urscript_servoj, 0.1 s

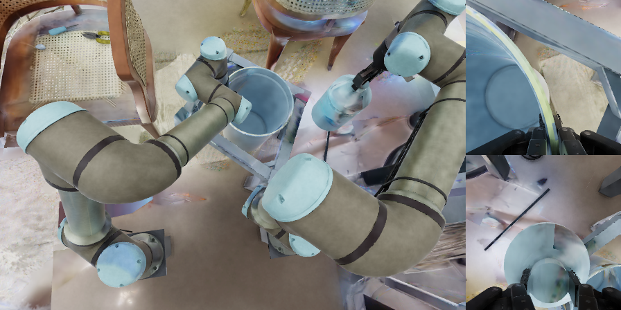R joints 46 -92 93 -92 -90 -68, 436 -506 671, 0 0 -100, -42 91 0, 46. L joints 48 -61 94 -124 -97 -26, 538 -81 411, -8 -9 -99, 26 96 -11, 10. Camera 74 1 1334, 25 -10 -96, -14 -99 7
servoj([0.7993, -1.6046, 1.6266, -1.6038, -1.5767, -1.1933]) # right
rq_move(121) # right
servoj([0.8366, -1.0590, 1.6423, -2.1674, -1.7010, -0.4594]) # left
rq_move(227) # left

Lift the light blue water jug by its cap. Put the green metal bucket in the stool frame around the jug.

rq_move(238) # right
servoj([0.8403, -1.0296, 1.6788, -2.2230, -1.7089, -0.4575]) # left
rq_move(255) # left
